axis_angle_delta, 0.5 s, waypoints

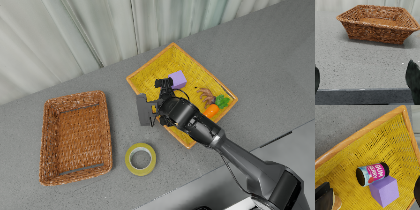R 489 -136 155, 61 -7 -79, 76 -22 61, 88. L 181 275 69, 99 -8 -13, -8 -100 2, 98. Camera 225 4 760, 37 -18 -91, -43 -90 0

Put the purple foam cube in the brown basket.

right position: 7.3 -9.0 -1.5; rotation: -0.98 0.02 0.19 20.5; gripper: 9.0
left position: 0.0 0.0 0.0
